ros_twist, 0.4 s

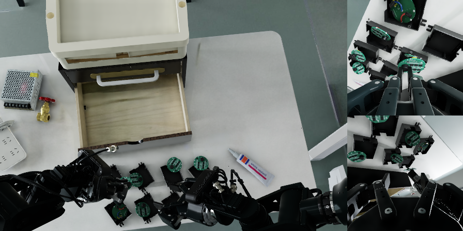R 284 -14 136, 32 66 -67, -69 65 31, 61. L 330 93 89, 11 -51 -86, 72 64 -29, 11. Camera 193 -29 1048, 32 -3 -95, -10 -100 0

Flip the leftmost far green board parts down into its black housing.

right_twist: {linear: {x: 0.031, y: 0.070, z: -0.020}, angular: {x: -0.31, y: -0.58, z: 0.58}}
right_gripper: {position: 0.062}
left_twist: {linear: {x: -0.040, y: -0.091, z: 0.080}, angular: {x: -0.98, y: 0.30, z: 0.78}}
left_gripper: {position: 0.000}
